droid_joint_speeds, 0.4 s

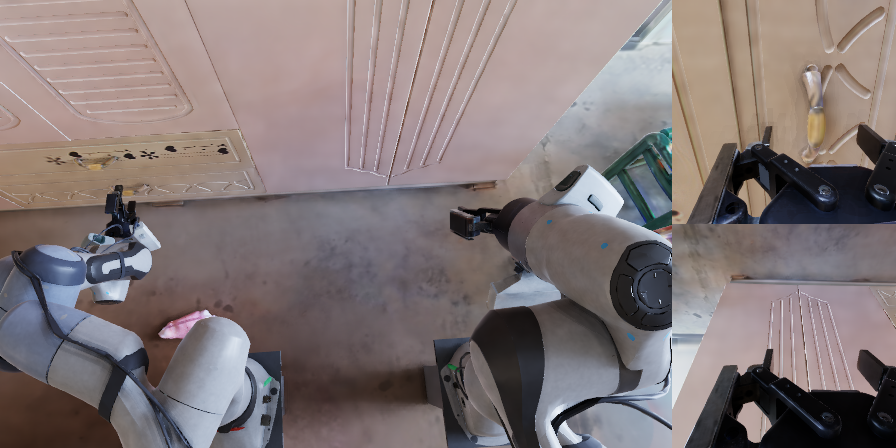R joints 6 -87 11 -164 7 108 8, 247 -202 805, 50 1 -86, -1 100 0, 88. L joints 64 81 -16 -88 -118 119 88, 576 657 226, 99 2 -17, -17 0 -99, 88. Camera 31 47 1445, 31 -1 -95, -7 -100 -1

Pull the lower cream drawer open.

[0.00, 0.00, 0.00, 0.00, 0.00, 0.00, 0.00, 0.00, 0.00, 0.00, 0.00, 0.00, 0.00, 0.01, 0.00, 0.05]
